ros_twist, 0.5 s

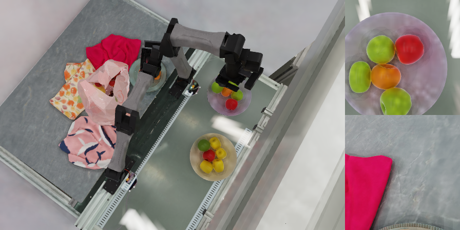R -221 283 40, -63 46 -63, 74 60 -30, 49. L 187 342 224, 32 1 -95, -4 -100 -2, 62. Camera 170 -58 1053, -10 16 -98, 84 55 0

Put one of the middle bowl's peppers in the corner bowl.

right_twist: {linear: {x: 0.000, y: -0.002, z: 0.002}, angular: {x: 0.00, y: 0.00, z: 0.00}}
right_gripper: {position: 0.064}
left_twist: {linear: {x: 0.041, y: -0.025, z: -0.086}, angular: {x: -0.06, y: -0.09, z: -0.44}}
left_gripper: {position: 0.054}
